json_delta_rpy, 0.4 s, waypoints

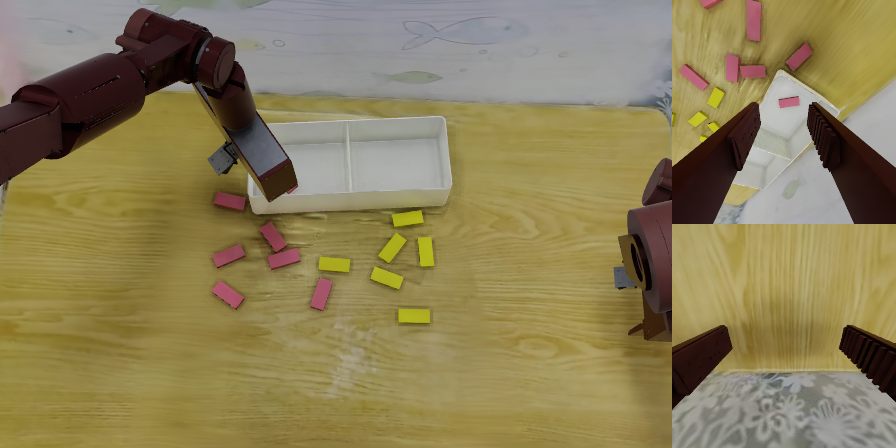R 374 -411 80, 0 1 -100, 100 -1 0, 92. L 523 108 142, 8 -4 -100, 81 58 4, 40. Camera 67 -14 1143, 35 1 -94, 3 -100 0

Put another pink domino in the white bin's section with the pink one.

{"right": {"position": {"x": 0.9, "y": -2.0, "z": 0.9}, "rotation": {"roll": 0.0, "pitch": -0.1, "yaw": 0.0}}, "left": {"position": {"x": -68.5, "y": 41.4, "z": -90.5}, "rotation": {"roll": 2.5, "pitch": 3.2, "yaw": -7.2}, "grip": 0.41}}
